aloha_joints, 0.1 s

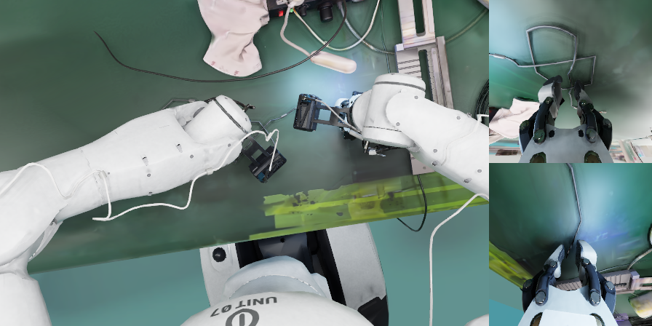R joints -65 -37 45 -111 -46 -21 76, 311 -224 23, 7 14 -99, 91 -41 0, 21. L joints 2 -82 29 -84 64 -51 -29, 336 18 26, 0 0 -100, -50 86 0, 20. Camera 295 -79 857, -3 11 -99, -25 -96 -9
[0.040, -1.428, 0.507, -1.474, 1.121, -0.899, -0.514, 0.17, -1.139, -0.641, 0.788, -1.932, -0.799, -0.369, 1.323, 0.18]

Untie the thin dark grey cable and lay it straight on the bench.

[0.015, -1.454, 0.555, -1.455, 1.106, -0.864, -0.477, 0.17, -1.127, -0.652, 0.777, -1.911, -0.799, -0.358, 1.329, 0.18]
